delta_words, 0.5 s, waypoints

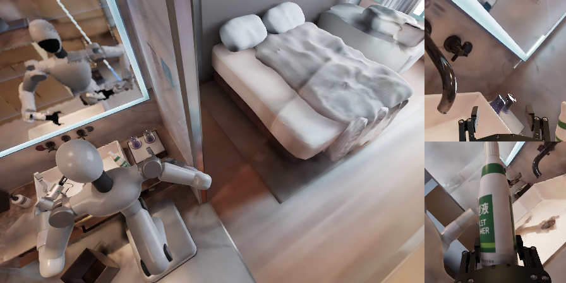R -547 1246 595, -94 -22 -25, -33 62 71, 51. L -891 1181 590, 33 -8 94, 70 -65 -30, 70. Camera 1730, 0 84 55, 100 0 0

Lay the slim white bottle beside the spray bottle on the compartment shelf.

R right 97 down 86 near 77 tipnear 10 cw 5 tipright 9 close 41 L down 1 tipaway 0 open 1
